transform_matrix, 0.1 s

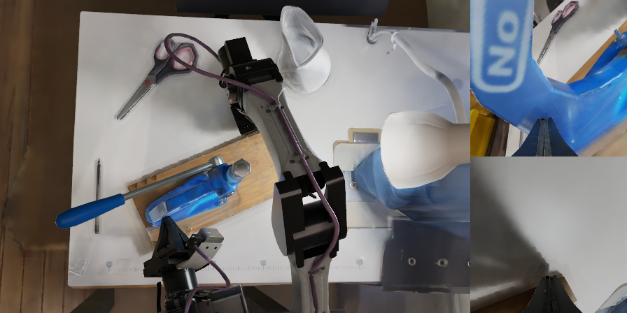R 429 -185 20, -4 -41 -91, 34 -86 37, 0. L 220 25 99, 92 20 -33, -7 -75 -66, 0. Camera 212 26 1004, 14 -14 -98, -2 -99 14
right matrix: 0.939 0.341 -0.043 0.429 0.295 -0.865 -0.406 -0.185 -0.176 0.369 -0.913 0.020; gripper: 0.000
left matrix: 0.378 -0.070 0.923 0.220 -0.629 -0.752 0.200 0.025 0.680 -0.656 -0.328 0.099; gripper: 0.000

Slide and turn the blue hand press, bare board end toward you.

right matrix: 0.924 0.363 -0.120 0.401 0.281 -0.858 -0.431 -0.196 -0.259 0.364 -0.894 0.019
left matrix: 0.387 0.010 0.922 0.234 -0.652 -0.704 0.281 0.054 0.652 -0.710 -0.266 0.099
